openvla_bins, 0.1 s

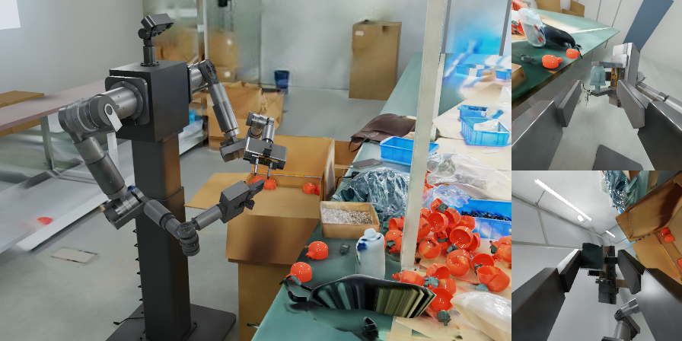R 12 54 1744, 77 -44 47, -17 56 81, 40. L 22 12 1783, -11 64 -76, -96 -26 -8, 38. Camera 1093, 0 -94 -34

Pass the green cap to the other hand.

128 128 128 128 128 128 88 128 127 129 128 128 128 124
